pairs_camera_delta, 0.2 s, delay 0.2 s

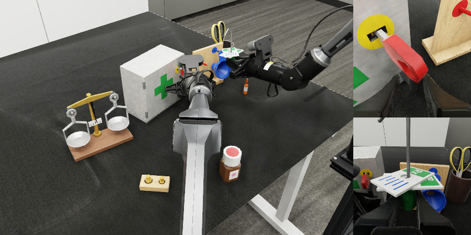R 179 -182 1010, -63 -35 69, 77 -41 49, 20. L 33 -102 1082, -15 -5 99, 98 -10 14, 31. Camera 685, -1 -77 -64

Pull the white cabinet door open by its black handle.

R: grip=-13 | L: position x=+1 y=-5 z=+0 rotation rx=+1.4 ry=+0.5 rz=+0.0 grip=-1
